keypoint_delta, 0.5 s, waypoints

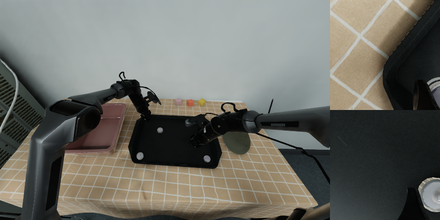R 153 498 315, -15 95 28, 88 0 47, 41. L -101 491 470, 20 97 13, 55 0 -83, 28. Camera 534, 0 68 73, 100 0 0

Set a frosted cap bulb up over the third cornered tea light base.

R501521499497501497505501501 L500500500494500509506500491
